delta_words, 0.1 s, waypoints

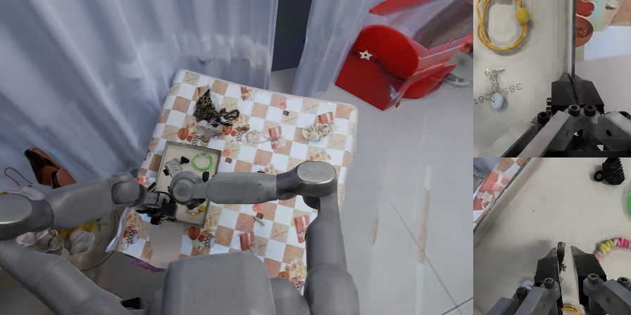R -216 1297 418, -23 92 32, 83 2 55, 15. L -230 1339 300, 39 92 -10, -20 -2 -98, 3. Camera 1415, -1 93 37, 100 1 0

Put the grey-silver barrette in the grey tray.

R left 18 down 5 away 21 ccw 1 tipright 1 close 15 L up 1 tipaway 0 close 3
